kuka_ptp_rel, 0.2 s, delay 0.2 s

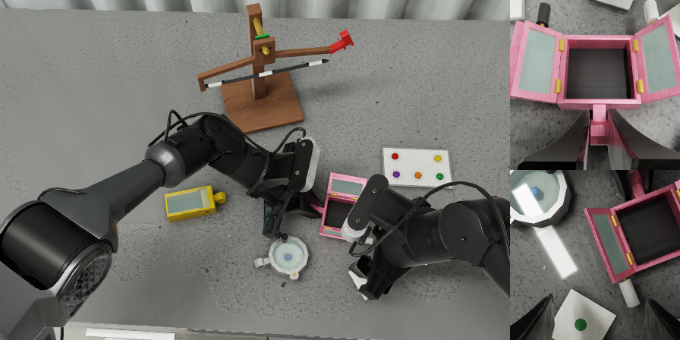R joints 23 75 -48 20 51 -42, 221 -128 57, 15 35 -93, 85 -52 -5, 61. L joints -31 114 -79 -55 56 103, 303 -44 18, -12 -69 -72, -98 18 0, 12. Camera -1 -5 715, 46 7 -88, 6 -100 -4

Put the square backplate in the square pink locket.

R: PTP_REL {A1 5.41, A2 0.39, A3 0.10, A4 -7.10, A5 1.23, A6 18.16}
L: PTP_REL {A1 0.15, A2 0.14, A3 -0.05, A4 -0.29, A5 0.29, A6 0.58}
L: GRIP(0.0)
